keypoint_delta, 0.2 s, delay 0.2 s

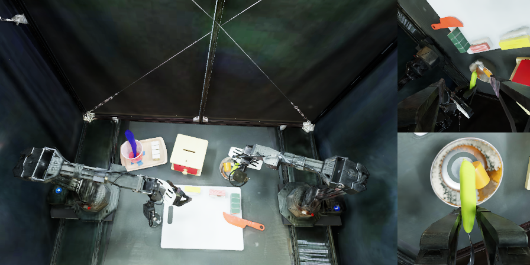R 262 1111 398, -11 98 14, -91 -16 38, 15. L 14 1002 214, 71 70 -5, -55 61 58, 61. Camera 1219, 6 90 44, 100 -7 0

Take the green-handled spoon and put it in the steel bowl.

R500547502486497506514502494 L500500500498502502503497497
